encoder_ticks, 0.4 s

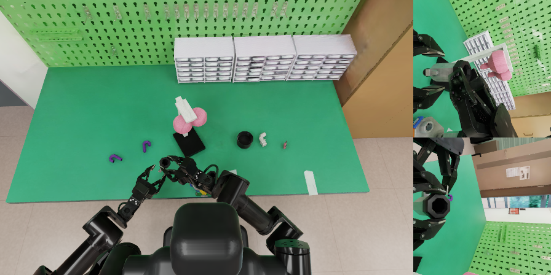R joints -16 -16 46 -126 -28 47 -1, 398 161 272, 50 82 -26, 85 -52 -1, 44. L joints 47 56 7 -142 28 12 8, 375 196 239, 86 -45 -25, -51 -82 -26, 50. Camera 28 -7 1248, 45 0 -89, 0 -100 0
1867,1871,2571,617,1732,2584,2036,44,2583,2685,2132,433,2371,2181,2135,50

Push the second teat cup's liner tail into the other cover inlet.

1787,1777,2509,620,1643,2593,2148,31,2603,2685,2144,430,2370,2177,2134,50
